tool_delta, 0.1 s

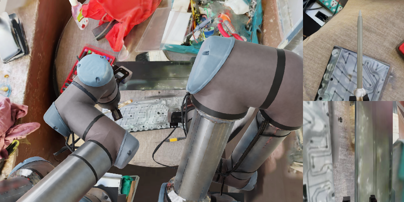R 119 931 340, 0 64 77, 0 -77 64, 25. L -145 863 257, 0 100 1, -43 -1 90, 9. Camera 976, -2 95 31, 100 2 0

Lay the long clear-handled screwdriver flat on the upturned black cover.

R501497490504500500499 L500500500500500500491
